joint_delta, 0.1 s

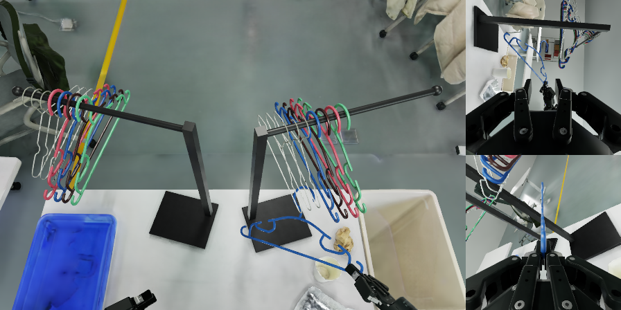R joints -40 -60 96 104 106 -12 -33, 314 -310 341, 76 59 -28, 20 -62 -76, 6. L joints 26 52 -70 -107 -123 34 38, 242 193 338, 55 -83 -5, 8 0 100, 40. Camera 159 -25 1223, 48 2 -88, 2 -100 -1

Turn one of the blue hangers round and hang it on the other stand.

R569506435489537436483494 L500500500500500500500499
